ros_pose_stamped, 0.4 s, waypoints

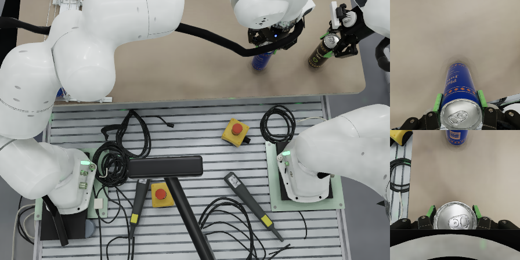R 313 -456 113, 0 38 -93, 100 3 1, 54. L 314 -269 108, 0 0 -100, -25 -97 0, 52. Camera -142 -24 992, 23 -2 -97, -5 -100 1
right_pose: {position: {x: 0.3128, y: -0.4562, z: 0.1126}, orientation: {x: -0.683, y: -0.705, z: -0.136, w: 0.134}}
right_gripper: {position: 0.0536}
left_pose: {position: {x: 0.3141, y: -0.2691, z: 0.1075}, orientation: {x: -0.992, y: 0.129, z: 0.000, w: 0.001}}
left_gripper: {position: 0.0519}

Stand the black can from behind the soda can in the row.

right_pose: {position: {x: 0.3124, y: -0.4565, z: 0.1146}, orientation: {x: -0.683, y: -0.704, z: -0.135, w: 0.138}}
right_gripper: {position: 0.0803}
left_pose: {position: {x: 0.3140, y: -0.2686, z: 0.1100}, orientation: {x: -0.991, y: 0.132, z: 0.000, w: 0.000}}
left_gripper: {position: 0.0801}
